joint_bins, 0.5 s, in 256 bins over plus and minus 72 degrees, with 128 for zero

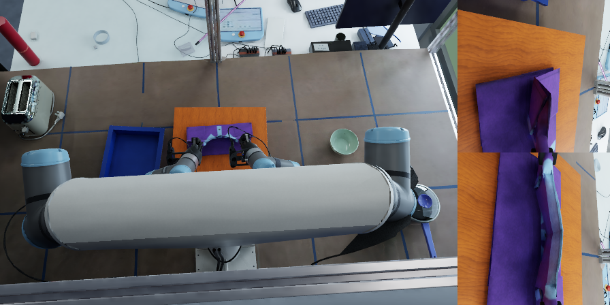R joints 14 -68 114 -69 58 -21, 418 -101 182, 69 21 -69, 71 1 71, 12. L joints -14 -115 -112 -111 -58 -160, 415 83 179, 68 -22 -70, 71 -2 70, 12. Camera -192 -11 1624, 36 -2 -93, -7 -100 -1

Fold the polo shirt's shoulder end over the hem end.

126 127 133 123 127 129 93 130 129 123 133 128 127 92
